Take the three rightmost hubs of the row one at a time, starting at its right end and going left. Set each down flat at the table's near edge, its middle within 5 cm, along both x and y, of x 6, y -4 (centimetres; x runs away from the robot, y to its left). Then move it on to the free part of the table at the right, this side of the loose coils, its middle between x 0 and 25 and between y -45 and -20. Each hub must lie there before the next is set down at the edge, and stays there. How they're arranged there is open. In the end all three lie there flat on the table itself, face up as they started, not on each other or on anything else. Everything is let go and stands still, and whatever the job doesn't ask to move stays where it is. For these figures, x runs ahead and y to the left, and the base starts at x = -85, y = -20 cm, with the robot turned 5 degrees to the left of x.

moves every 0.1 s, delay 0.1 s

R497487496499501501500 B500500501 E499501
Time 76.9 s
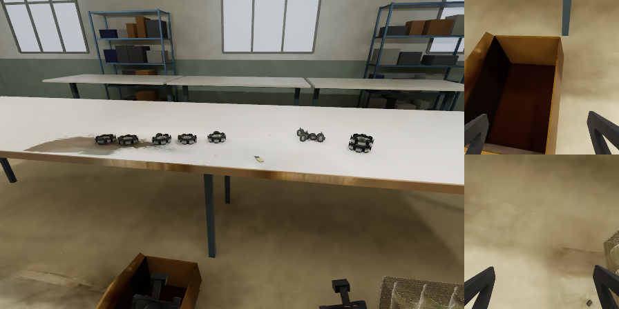C524 R584691365506563577599487503089e576660215 L443685369492558581599515499089e451660217 E500524

R493473494497502502500 L498503499
R491463493496504504500 L498503499
R489461493496505505500 L499502499
R489464494496505504500
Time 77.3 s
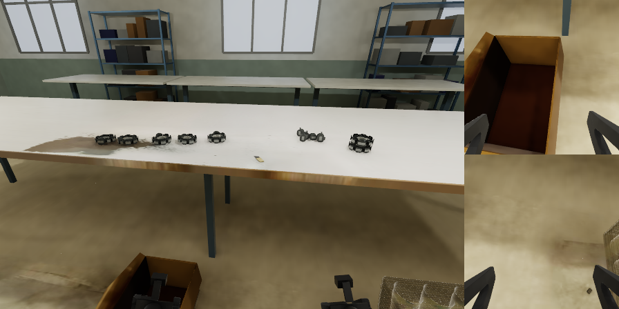C524 R582682361507569572600491499089e575660215 L443685369492558581599515499089e451660217 E500524

R490463488496505504500 L501488500
R492468495495504504500e621471519 L501486499
R495456488490504504500e635468530 L503477500
R497441483488506503500e633462539 L505466499501499499500
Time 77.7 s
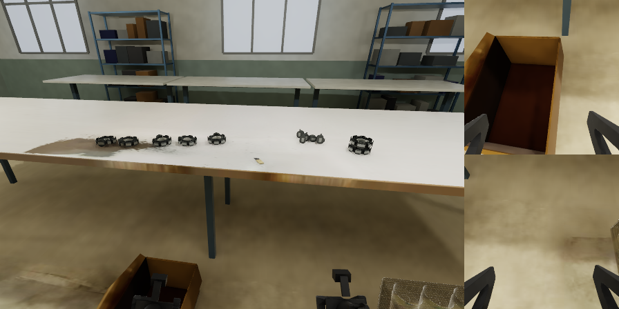C525 R575674359505569572600498495089e580657214 L440682365491559580599515500089e450658213 E500524

R492428476487506504500e614453539 L507453499
R484419470487504503500e590449529 L510446500503499498500
R485434470488502501500e567448522 L505465500
R485434470492500500500e550450512 L506464499
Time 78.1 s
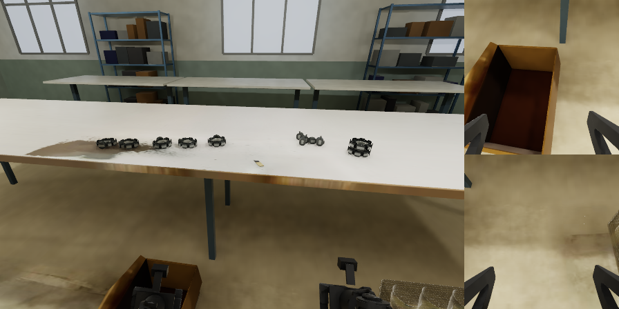C525 R574665359506572569599503489089e598656221 L444673368492557582599513501089e452661216 E500524

R489454477492500498500e530457506 L504476499
R489453484499498499500e513463499 L506466499501499499500
R493468494498500499500 L505473499
R490461493502499500500 L508467498501500498500
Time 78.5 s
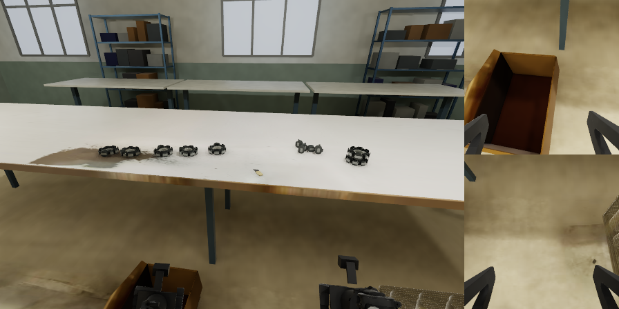C525 R573654354505575566600502491089e610649224 L448669368491556582599512503089e458657216 E500524

R491473494498500499500 L506474498
R489465492501499500500 L508467499
R491472495500500499500 L507474499
R494482497497501498500 L504486500
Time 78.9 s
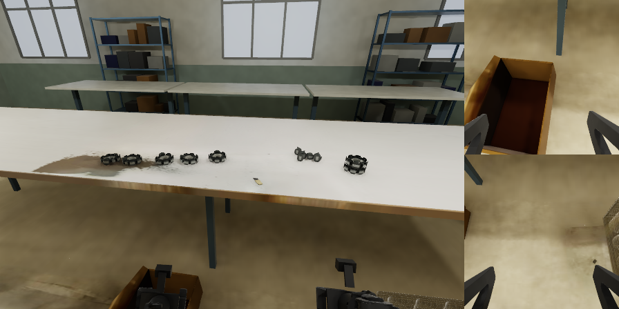C526 R569655349506575566599502488089e604650218 L450670368494556583599511500089e455657215 E500524

R491472495499500500500 L506473499501499499500
R492474495498500499500 L505479497
R488463493502499500500 L511467498501499498500
R491471496498501499500 L508473500
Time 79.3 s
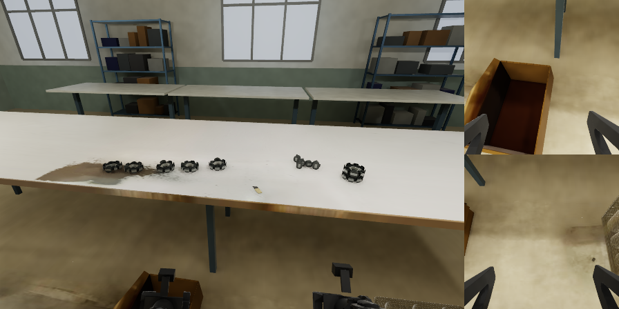C525 R573657349505575566600502491089e610651218 L457673366491555583599510504089e467657213 E500524

R489464493501500500500 L510467499501499498500
R490471495497501499500 L507474499
R487464493501499500500 L511469499e501467498
R491472496500500499500 L508475499e496467497
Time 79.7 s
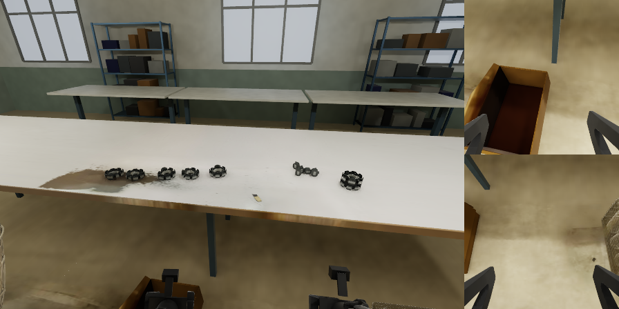C525 R563656346505575566599502490089e599651215 L456672366492554584600508504089e462656213 E500524

R494482497497501498500 L505486499
R490472496499500500500 L505474499501499499500
R491474496497500499500 L503479498
R486463494501499500500 L511467499501499498500
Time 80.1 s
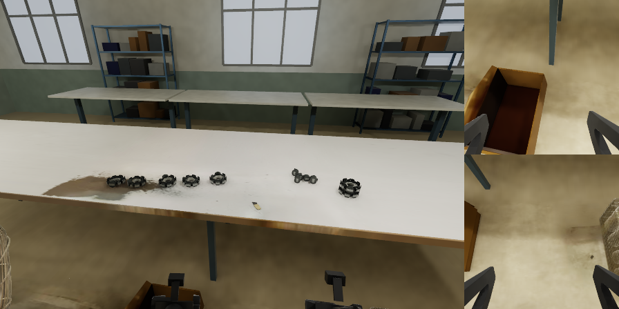C526 R561665343504575566600502491089e598658213 L458682363492554584600507505089e463662210 E500524

R490470496498500499500 L509474499e497467498
R487463494501500500500 L512468499501499498500e498467498
R490471496498501499500 L508475500
R486464494501499500500 L509468500
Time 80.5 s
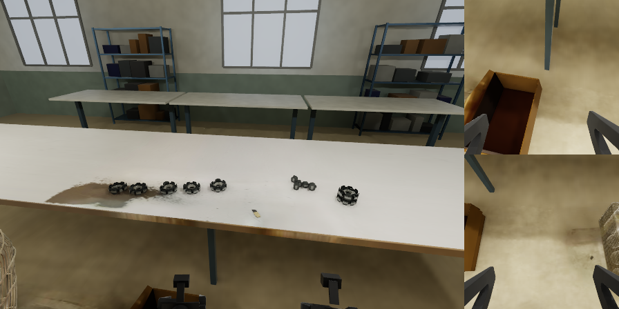C525 R559660343506575566599502489089e595655213 L464678367494552585600504505089e464658212 E500524

R489472496499499499500 L507476500
R494482498497501498500 L504487500
R491471496500501500500 L510475500501499499500e498467499
R490474495498500500500 L508479499e495467498
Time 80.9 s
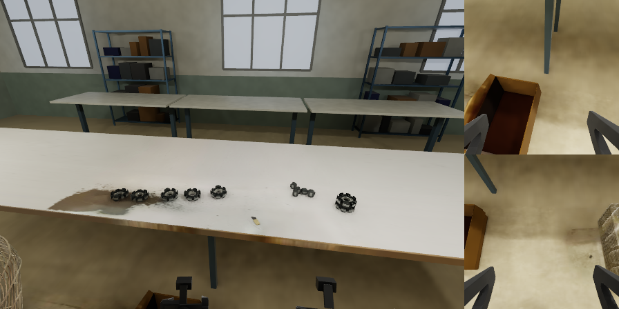C525 R555664342506576565599501489089e590656211 L464683366491553584600504508089e464658212 E500524

R486462494501499500500 L516466500502501498500
R491470497499500499500 L507474500
R486464495501500500500 L510469500
R489471496498500499500 L509477499
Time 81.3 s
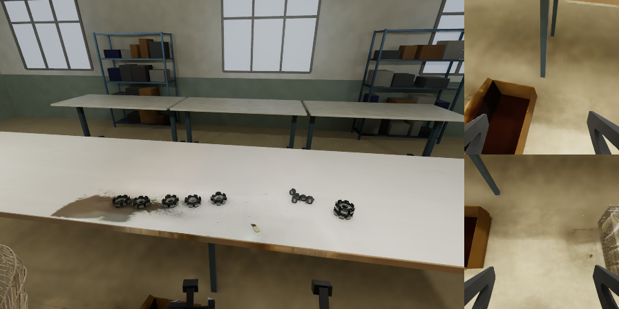C525 R547663339506575566599502489089e582656208 L464682366493550586600503506089e459658210 E500524

R486464494501499500500 L514469500501499499500
R490470496498500499500 L511476500e497467501
R488464494501500500500 L515468500501499499500e497467501
R489471496498500499500 L509477499
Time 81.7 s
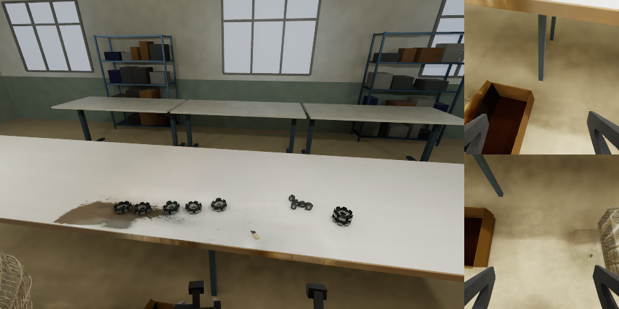C525 R548663339506575566599502489089e584656208 L476684366494550586600501507089e466657212 E500524

R486465494500499500500 L507471500
R491471497498500499500 L504479500
R489465495500500500500 L510473500500499499500
R490472496498500499500 L508480500e495468502
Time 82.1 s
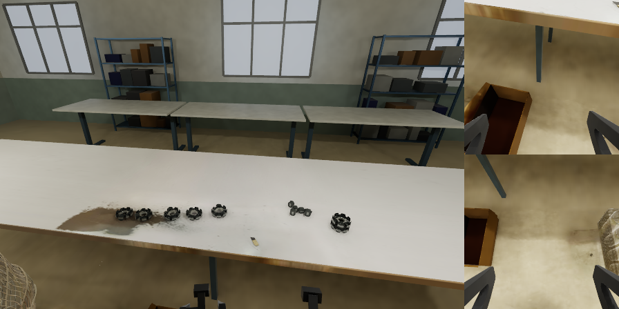C525 R545663336506575566599502489089e581656205 L478686366493550586600501508089e466657211 E500524

R489472495497500499500 L509479500e492468503
R489468496 L508477501
R492476497 L500483501
R494486499 L499489501
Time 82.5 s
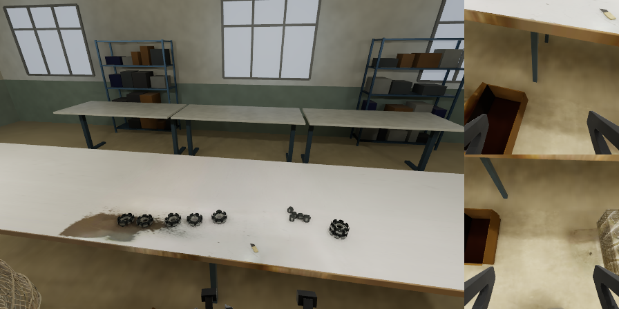C526 R542666335505576565599502490089e579658204 L482691365493550586600500508089e466659211 E500524

R498492500e498497500 L499494500e498497500
R499495500e499505500 L499496500e498505499
R499496500e499507500 L498498500e498507499
R499497500e499509500 L498499500e499509499
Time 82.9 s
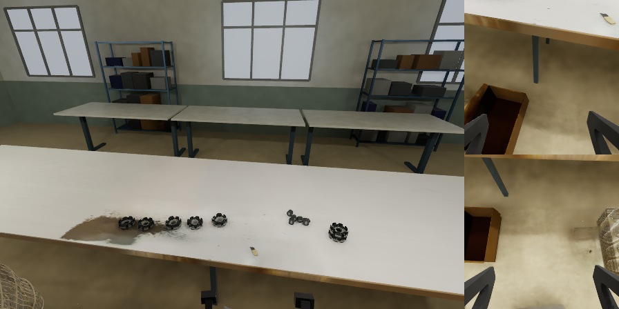C524 R542662335505577564599502490089e578652204 L482687365493550586600500509089e467652212 E500524

R499498500e499509500 L498499501e499509499
R499498501e499510500 L498499501e499510499
R498498501e499510500 L498499500e499510499
R499498501e499510500 Le499510499
R499498500e499510500 Le499510499
R499498500e499510500 Le499510499
R499497500e499510500 Le499510499
R499497501e499510500 Le500510499
R499497501e499510500 Le500510499
R500497501e500510500 Le500510499
R500498500e500510500 Le500510499
R500498500 E500638
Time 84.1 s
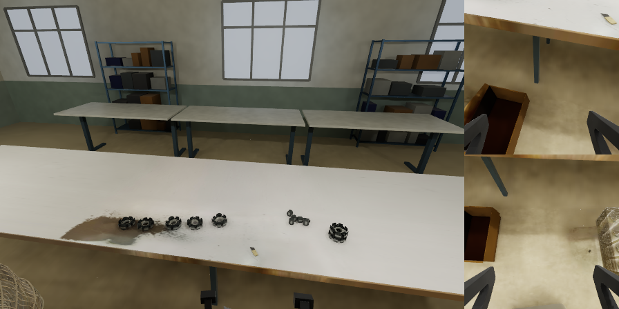C524 R542662335506577564599501490089e578652204 L482687365492550586600500509089e467652212 E500532

R499498500 E500638
R500498501 E500592
R500498501 E500520
R500498500
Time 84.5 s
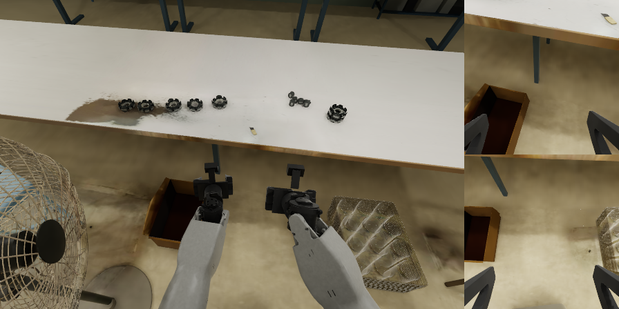C553 R538663331506577564599501489089e573652200 L478687362493550586600500508089e461653208 E500553

R499498500
R499498500 B505499500
R500498501 B510498500
R500498501 B515497500
R500497501 B518496500
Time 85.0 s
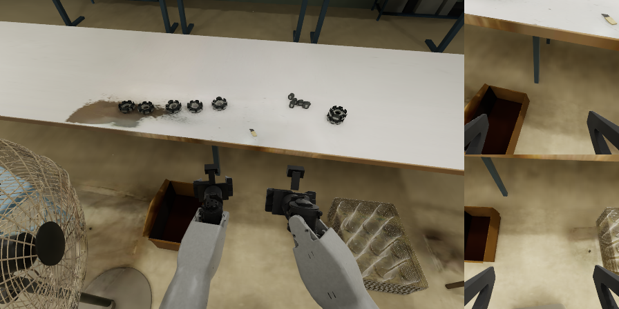C553 R538663332506577564599501489089e573652201 L478688362493550586600500508089e462653209 E500553

R500498500 B519496500
B519496500
R500498501 B519496500
R500498501 B519495500
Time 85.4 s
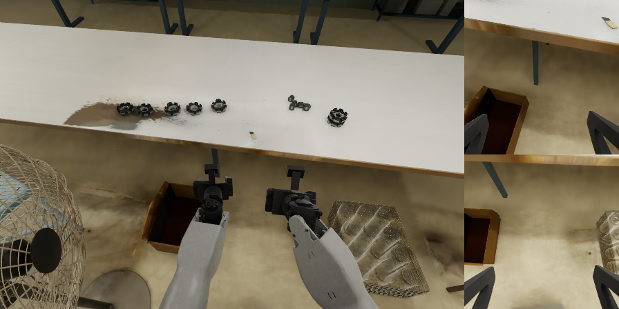C553 R539662333506577564599501489089e575651202 L480687364493550586600500508089e463652210 E500553

R500498501 B519495500
R500498500 B519495500
R500498500 B519495500
B519495500
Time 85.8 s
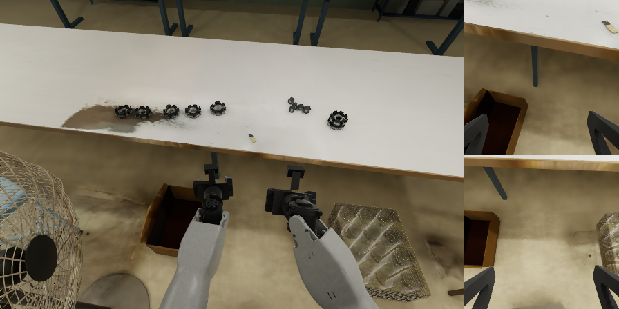C553 R540661333506577564599501489089e575650202 L480686364493550586600500508089e463651211 E500553

B519495500
B519495500
B519495500
B519495500
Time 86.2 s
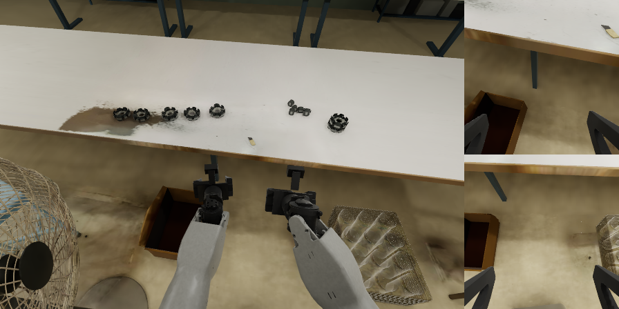C553 R539662335506577564600501490089e576651205 L479686366492550586600500509089e464651212 E500553

B519495500
B519495500
B520496500
B520496500
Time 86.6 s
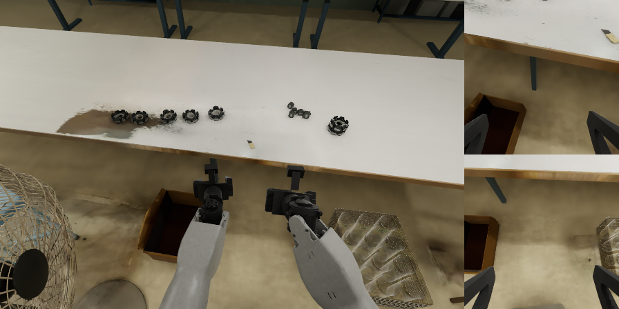C553 R543663335507577564599501488089e577652204 L484687367494550586600500507089e466653214 E500553

B520496500
B519495500
B519495500
B519495500
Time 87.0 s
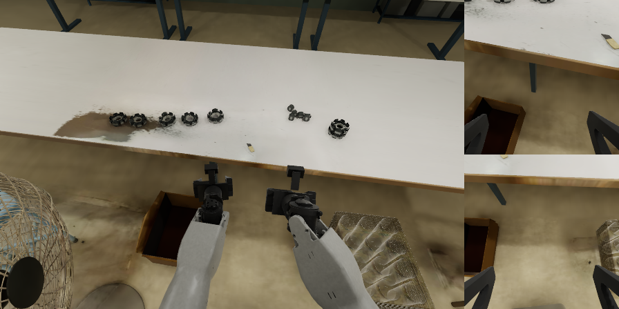C553 R541663332506577564599501490089e577652201 L481688363492550586600500509089e465653209 E500553

B519495500
B519495500
B519495500
B519495500
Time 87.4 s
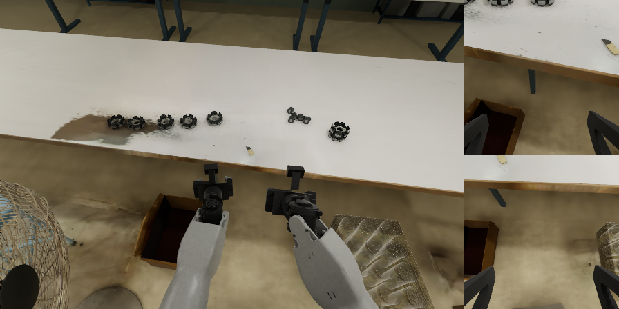C553 R541663332506577564599501489089e577652201 L481688362493550586600500508089e465653209 E500553

B519495500
B519495500
B519495500
B519495500
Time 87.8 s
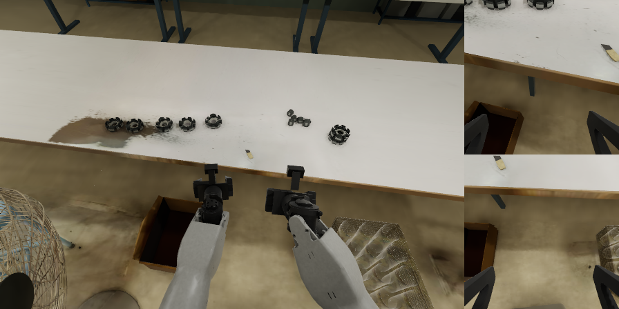C553 R540662333506577564599501489089e576651203 L480687364493550586600500508089e464652211 E500553

B519496500
B520496500
B520496500
B520495500
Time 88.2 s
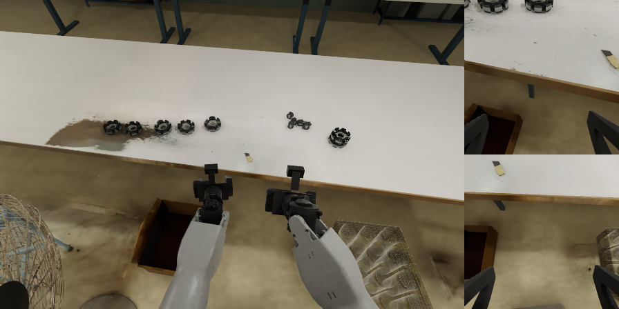C553 R541662334506577564599501490089e578651204 L481687365492550586600500509089e466652211 E500553

B519495500
B519495500
B519495500
B519495500
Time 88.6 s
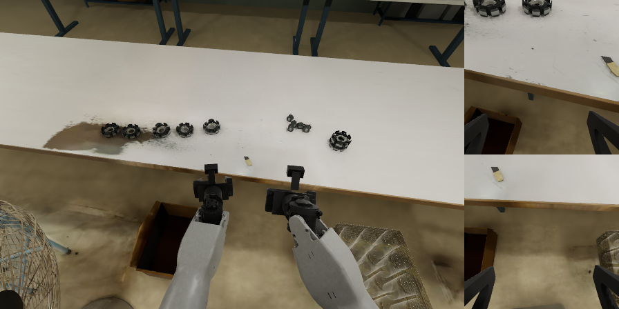C553 R541660330506577564599501489089e576650199 L482685361493550586600500508089e465650208 E500553

B519495500
B519495501
B519495500
B519495500
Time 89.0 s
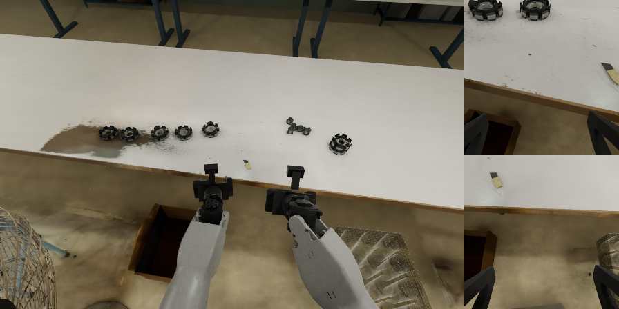C553 R542660334507577564599501488089e576649202 L483684365494550586600500507089e465649212 E500553

B519495500
B519495500
B519495500
B519496500
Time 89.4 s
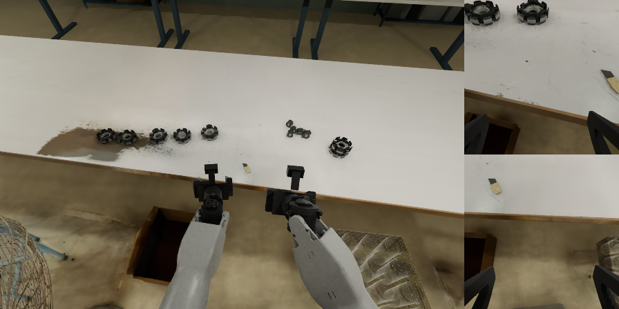C554 R544663336506577564600501490089e580652206 L484688366492550586600500509089e469653213 E500553

B520496500
B520496500
B520495500
B519495500
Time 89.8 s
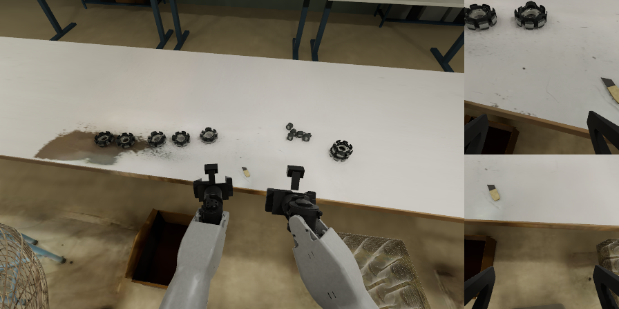C553 R538666332506577564599501490089e574655201 L478690363492550586600500509089e462656209 E500553

B519495500
B519495500
B519495500
B519495500
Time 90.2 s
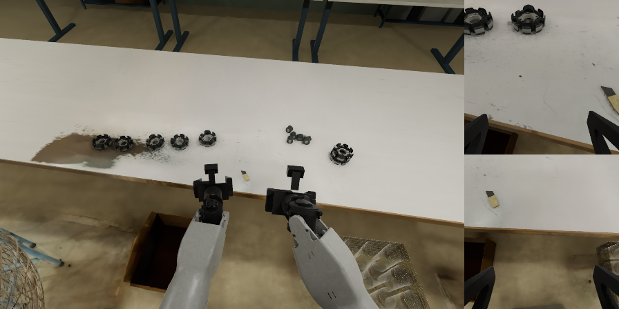C553 R537663334506577564599501489089e573652203 L477687365493550586600500508089e462652211 E500553

B519495500
B519495500
B519495500
B519495500
